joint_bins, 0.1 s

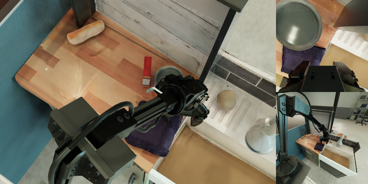R joints -15 23 18 3 49 -43, 319 -88 60, -3 -1 -100, 43 -90 0, 48. Camera 88 -124 825, 28 18 -94, 53 -85 0

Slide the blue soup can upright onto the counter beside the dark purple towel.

132 127 129 128 128 131 255
